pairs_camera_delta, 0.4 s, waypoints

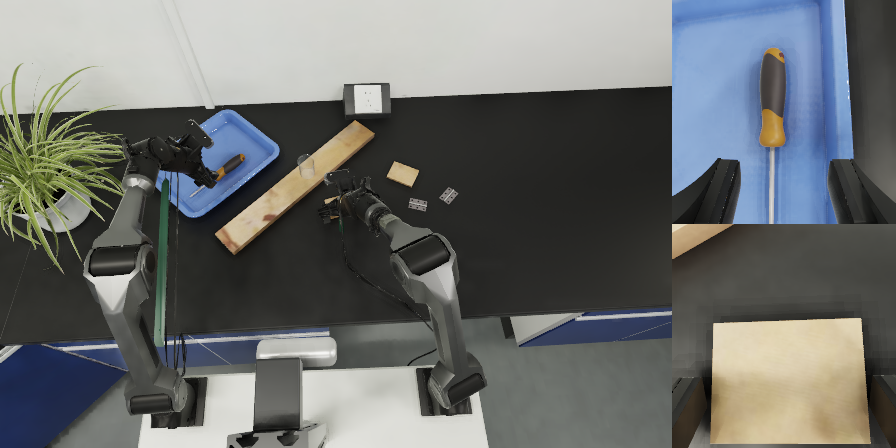R 18 -46 1103, -18 -1 98, 95 -27 17, 78. L -337 -149 1029, 21 -3 98, 70 70 -13, 46. Camera 968, 0 -47 -88

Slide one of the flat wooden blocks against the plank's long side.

R: position x=-62 y=+18 z=-9 rotation rx=-0.2 ry=-10.1 rz=-17.7 grip=-10 | L: position x=+0 y=+0 z=+0 grip=+1
